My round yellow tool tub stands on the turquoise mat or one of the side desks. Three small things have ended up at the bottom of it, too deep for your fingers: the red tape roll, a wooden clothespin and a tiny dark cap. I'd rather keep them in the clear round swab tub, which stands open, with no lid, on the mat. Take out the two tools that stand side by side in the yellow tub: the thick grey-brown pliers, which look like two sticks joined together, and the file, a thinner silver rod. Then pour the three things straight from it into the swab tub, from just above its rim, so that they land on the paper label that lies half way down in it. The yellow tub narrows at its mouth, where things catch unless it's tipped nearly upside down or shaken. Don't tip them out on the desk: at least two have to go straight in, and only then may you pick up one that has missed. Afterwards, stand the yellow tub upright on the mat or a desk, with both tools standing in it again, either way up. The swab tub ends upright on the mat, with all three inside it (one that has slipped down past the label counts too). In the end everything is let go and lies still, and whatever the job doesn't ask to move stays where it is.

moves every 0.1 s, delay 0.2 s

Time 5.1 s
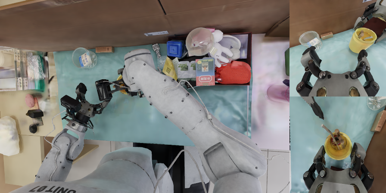C605 R435679250452586485472501596085e522618205 L410675244539527588592498460121e376604132

R494507504 L528517499506505497500
R495504502e505491515 L517511505502503499500
R497501502e507491514 L507503506
R502500502 L503502502
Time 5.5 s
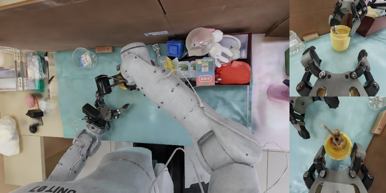C605 R432683253453587485470500595085e520615212 L423684240550513586586499450121e379611142

R501500502
R501500502
R501500502
R501500502
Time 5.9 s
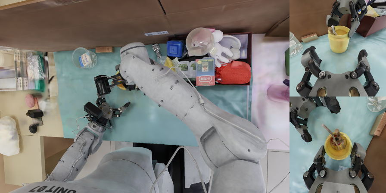C605 R431683253452586484469500595085e521613215 L424685241551512585586499449121e380612144

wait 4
R500499501500500500528
R500499500500500500528
R499494500500500500524
R498489499501500501506e511489513
R491482497508502499500e515490510
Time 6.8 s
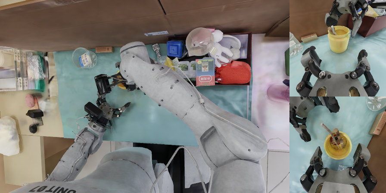C605 R432683254453587485469500595108e521612216 L425685241551512585586500449121e380612144

R488479496516502496500
R478481488517502497500
R477488485516503497500
R480495483509501499460
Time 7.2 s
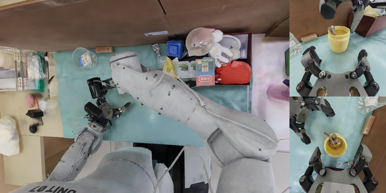C605 R429676255455590501474486595111e524611217 L425685241551512585586500449121e380612144

R484500484502499501460
R493502492500499500460
R497501495499499500467
R499501497499500500479
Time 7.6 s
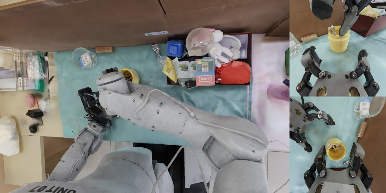C605 R422674251457589513476475594074e522613215 L425685241551512585586500449121e380612144

R499501497500500500491
R499500497
R498500496
R499500497
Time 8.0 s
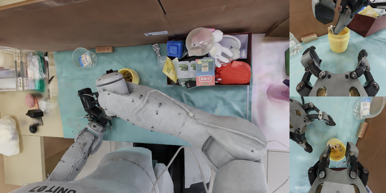C605 R422675251457589513476475594048e522613214 L425685241551512585586500449121e380612144

hold
hold
hold
hold
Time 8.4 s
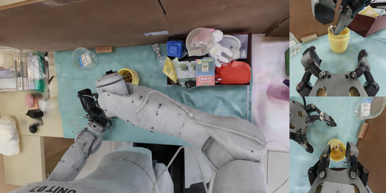C605 R422675250457589513476475594048e522613214 L425685241551512585586500449121e380612144

hold
R500502499500500500460
R500504499500500500460
R500504499500500500464
R500503499499500500481
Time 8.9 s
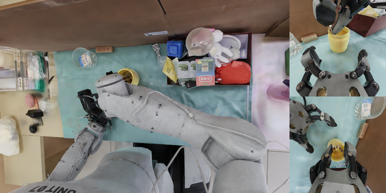C605 R422675250457589513475475594027e522613214 L425685241551512585586500449121e380612144

R500502499499500500483
R500502499499500500483
R501502499500500500483
R501502499
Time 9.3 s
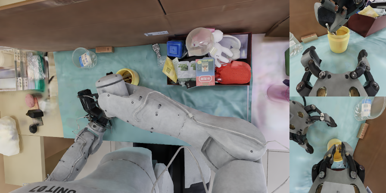C605 R422675250457589513476475594017e522613214 L425685241551512585586500449121e380612144

R501502499
R501502499
R501502499
R499497498
R498492497
R493476495
R488462495
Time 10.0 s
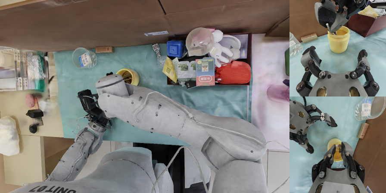C605 R422675249457590513475475594016e521613214 L425685241551512585586500449121e380612144

R484450496
R484446496
R487452497 L504503506
R491459500 L508505512
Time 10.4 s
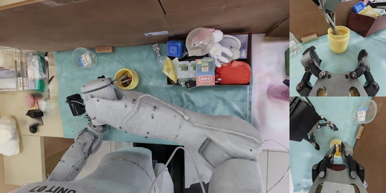C605 R419662246459590512475477594015e519613215 L425685241551512585586500449121e380612145

R508474508 L515508523
R519483514e523484517 L520511531
R535495521e537481516 L519508531
R541499526 L515504526
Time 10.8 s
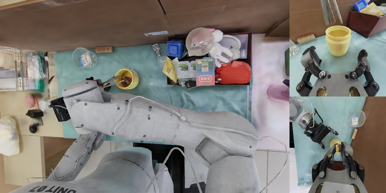C605 R419649245457590511475477594015e519611218 L429688247551513585586499449121e383615150

R539498522 L510503518
R532492518 L508501514
R520492513e522485506 L505501509500500500460
R512494511e516485508 L504500506500500500460
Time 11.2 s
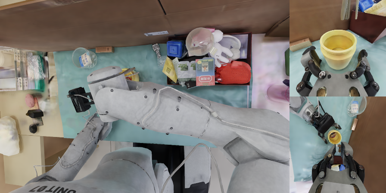C605 R434649252458590511475476594015e532605221 L434690257551512585586499449121e387618158

R505496506 L502500503500500500460
R501496503 L501500501500500500460
R499496501 L500500500500500500460
R499497502 L500500500500500500460
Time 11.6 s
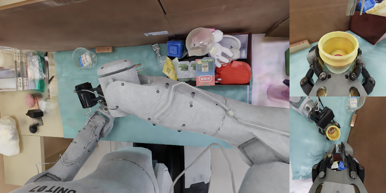C605 R438648255458590512475476594015e538602223 L435690259551512585586499449096e388618160

R499497503
R499497503
R499497502
R499498501
hold
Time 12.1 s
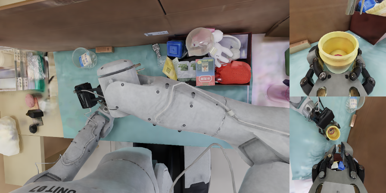C605 R438648255457590512475475594015e538602223 L435690259551512585586499449096e388618160

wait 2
L500493501
L499485501499500499490
L487474505494499488490
L474469510489498478490
L463471515486497472490
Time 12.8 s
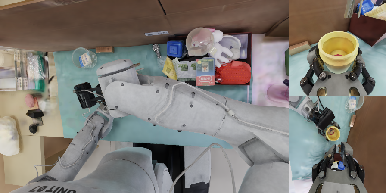C605 R438647256457589512475475594015e538601223 L435686259551513585586494449096e387617157

L461474517484496468490
L459472518483496467490
L459467518483497467490
L459466518483497467490
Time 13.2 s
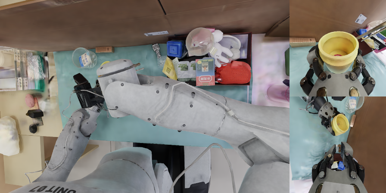C605 R438647256457589512475475594015e538601223 L422676264553510584574447459096e383616153

L459467517483497466490e471496501
L466475513484498468490e467495504
L473481511484499469490e472496506
L486489507489500478490
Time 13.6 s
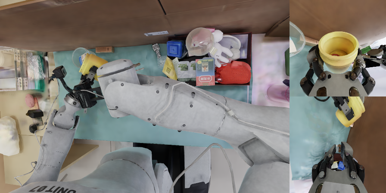C605 R438647256457589512475475594015e538601223 L407666270552505585542411480096e379615153

L494495504495500489490
L499499501498500495490
L498498501
L499498501
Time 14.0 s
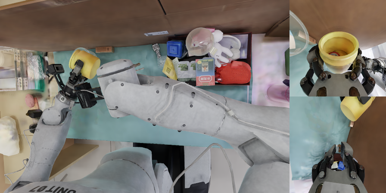C605 R438647256457589512475475594015e538601223 L402663272552503585516401493096e372614154

L499498501
L499498501
L499497501
L499498501
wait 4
L498500500497500494490
L497500501494500487490
L493501503488500478490
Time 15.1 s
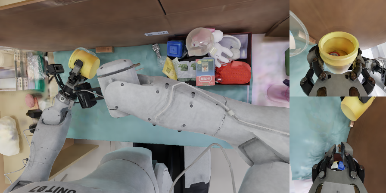C605 R438647256457589512475475594015e538601223 L401662272552502585513401494096e372614155

L490500504484500470490
L488499505485500470490
L488501505486500472490
L487502506487500474490
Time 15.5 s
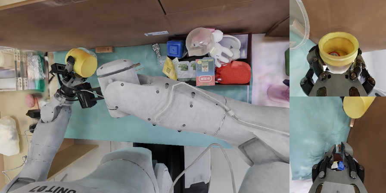C605 R438647256457589512475475594015e538601223 L398661274552497586477403510096e371615157

L487504506488500474490
L487505506488500474490
L486505506487500474490
L486504507487500475490
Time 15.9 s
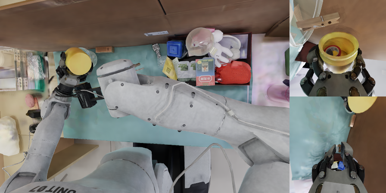C605 R438647256457589512475475594015e538601223 L393662276550492586442423526096e371616161

L486504507487500475490
L487503506488500474490
L487502506488499474490e509503508
L488503506488499475490e509503507
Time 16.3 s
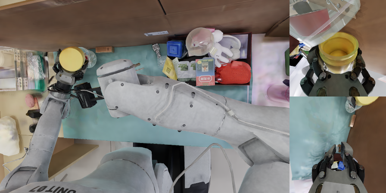C605 R438647256457589512475475594015e538601223 L387663278547489588418456538096e372617166

L488503506488499476490
L491503504491500483490
L495502502495500489490
L498502500498500495490
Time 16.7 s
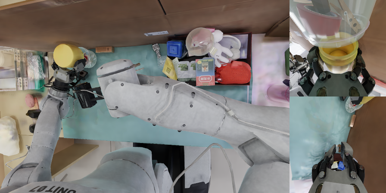C605 R438647256457589512475475594015e538601223 L383664281542488590409493541096e374617168

L500502500
hold
hold
hold
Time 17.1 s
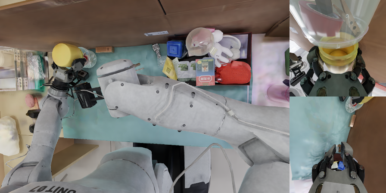C605 R438647256457589512475475594015e538601223 L382664281541488590409500541096e374617169

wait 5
L502492499502500504490
L504484498504500509490
L512484494512500524490
Re504491507 L518488490518500537490
Re504490508 L524492487521501544490
R502501501 L525494486522501546490
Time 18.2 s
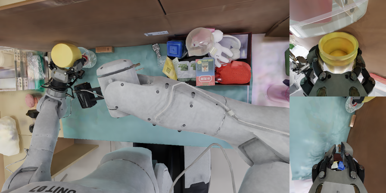C605 R438647256457589512476475594015e538601223 L385660280544489589412472539096e374617164

L525495487522501547490
L525495487523500547490e503496480
L522497488523501547490e505497483
Re504490508 L519501490523500546490
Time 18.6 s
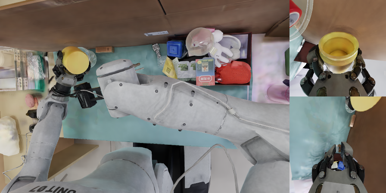C605 R438647256457589513475475594015e539599225 L394658276551495586456413521096e373615157

Re504489508 L517501492523501544490
R501500502 L520501491523502541490
L530514487523502539490
L540528483523502539490
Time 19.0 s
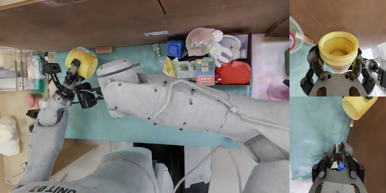C605 R438647256457589513475475594015e540597226 L402659272553504585523403490096e376614152

L546539480524503541490
L551544478526504545490
Re502492506 L560543475529506550490
Re503492506 L569539472532508554490
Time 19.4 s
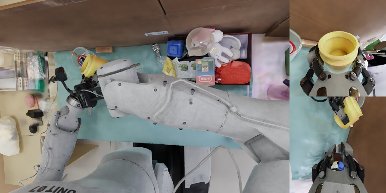C605 R438647256457589513475475594015e540597226 L413669268551510586565431469096e384615150

R496499499 L562532474528509544490
R489498496499500501490 L550525478521509530490
R474498489497500503490 L526520489508505511490
R463499484496500504490 L507516498502501503490
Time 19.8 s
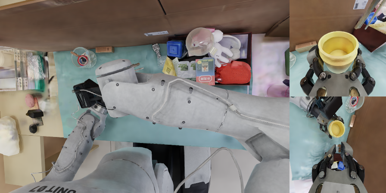C605 R437647256457589513476475594015e539596228 L431683260549513586587491452096e387616154

R460500481497499504490 L504511500
R465502482497499504490 L503507499
R477505488498500502490 L502502499
R487508493 L502500499
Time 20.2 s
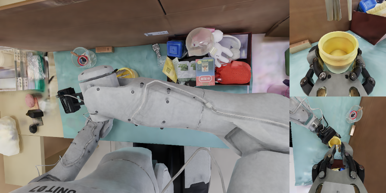C605 R423646250452587509477477595015e530598229 L435689259550513586586499450096e389618159

R495506497 L502500499
R498503497 L502500499
R499500498 L502500499
hold
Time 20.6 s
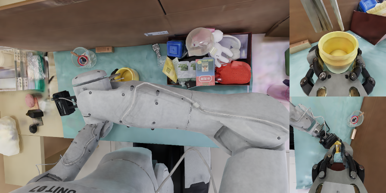C605 R419648248452587508477478595015e526600229 L435690259550512586586499449096e389618160

hold
hold
hold
hold
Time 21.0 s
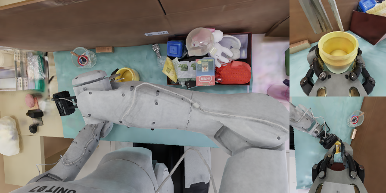C605 R419648248452587508477479595015e526600229 L435690259550512585586499449096e389618160

hold
hold
L500501499500500500526
L499501499500500500526
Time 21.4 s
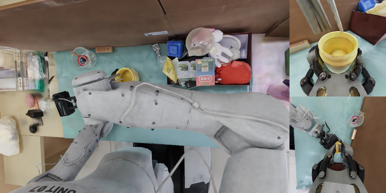C605 R419648247451587508477478595015e526600229 L435690259550512585586499449096e389618160

R504504500 L497500496500500500522
R508507500 L495498494500500500505
R512518501 L489496485
R513527501 L484494478
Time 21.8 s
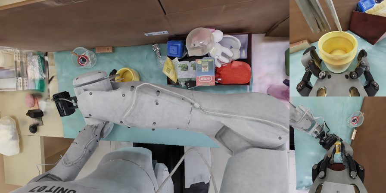C605 R419649248451587508477478595015e527600229 L435690258551512585586499449119e389618159

R511536502 L480492471
R508539503 L479489469
R504537502 L481489473
R502533501 L484490478
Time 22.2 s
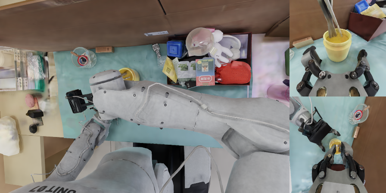C605 R423659249451586509477478595015e530601226 L430687249551512585586499449119e385615150

R500525501 L489492487
R499519500e496508492 L492495492
R500513500e497507493 L495497497
R500509499 L496499499
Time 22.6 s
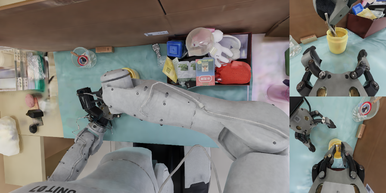C605 R423670250451587508477478595015e529604224 L426683241551512585586499449119e381611142

R500504500 L496499501
R500502500 L496499501
L498500501
hold
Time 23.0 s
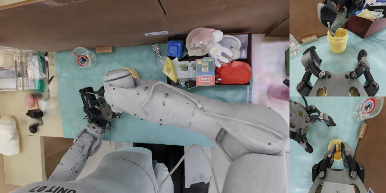C605 R423673250451587508477478595015e528605223 L425683240551512585586499449119e381611141

hold
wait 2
R501500499500500501535
R502499499500500500535
R505496500500500500529
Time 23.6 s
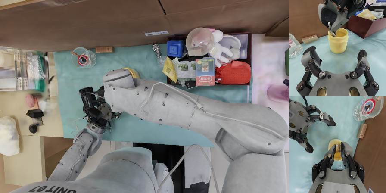C605 R423673250451587508477478595017e528605223 L425683240551512585586499449119e380611141

R506492500500500500510
R517482500
R526473500
R541476503
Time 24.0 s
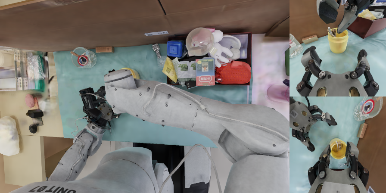C605 R425670249451587507477479595049e531605222 L425683240551512585586499449119e380611141

R550482503
R555484503e545486480
R554481503e543485477
R545485502
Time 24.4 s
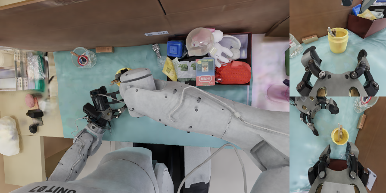C605 R441662250451587507477479595049e546599220 L425683240551512585586499449119e380611142

R537489502
R524493501
R516496502
R507498500
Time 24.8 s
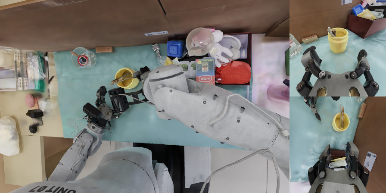C605 R458657251451587508477478595049e559593213 L425683240551512585586499449119e380611142

R503499500
hold
hold
hold
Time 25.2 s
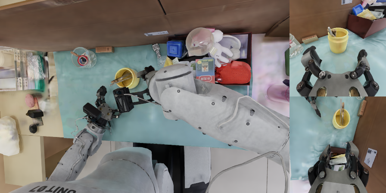C605 R461656251451587508477478595049e561592211 L425683240551512585586499449119e380611142

hold
hold
hold
hold
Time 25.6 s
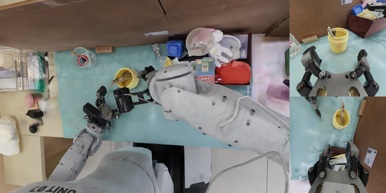C605 R461656251451587508477478595049e561592211 L425683240551512585586499449119e380611142

hold
hold
hold
hold
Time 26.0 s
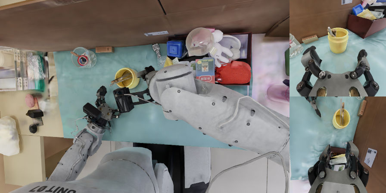C605 R461656251451587508477478595049e561592211 L425683240551512585586499449119e380611142

hold
hold
hold
hold
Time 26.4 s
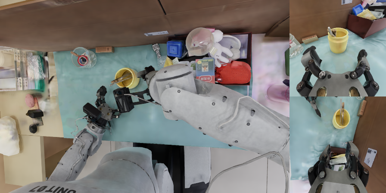C605 R461656251451587508477478595049e561592211 L425683240551512585586499449119e380611142

done
